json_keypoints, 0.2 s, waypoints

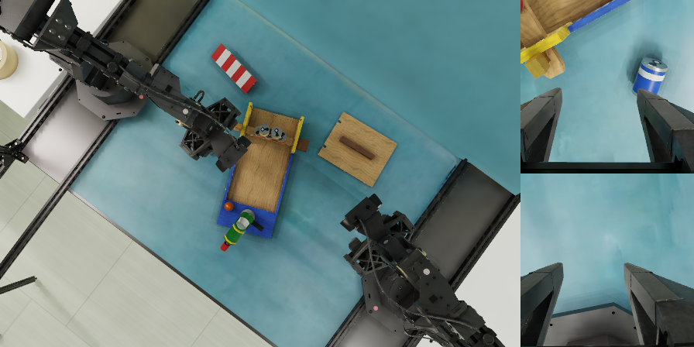R 48 -268 169, 5 20 -98, 97 -24 0, 40. L 40 141 107, 6 -22 -97, -99 14 -10, 48. Camera -27 -23 1068, 5 3 -100, 59 -81 0
{"right": {"points": [42.1, -292.1, 286.0, 19.0, -260.8, 168.6, 77.1, -274.9, 168.6]}, "left": {"points": [32.7, 167.7, 223.3, 7.2, 145.9, 103.2, 73.7, 136.4, 109.8]}}

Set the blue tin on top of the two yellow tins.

{"right": {"points": [41.9, -292.2, 286.1, 18.7, -260.9, 168.7, 77.0, -274.9, 168.7]}, "left": {"points": [9.7, 140.5, 206.9, -10.9, 163.0, 85.9, 54.0, 141.7, 90.2]}}
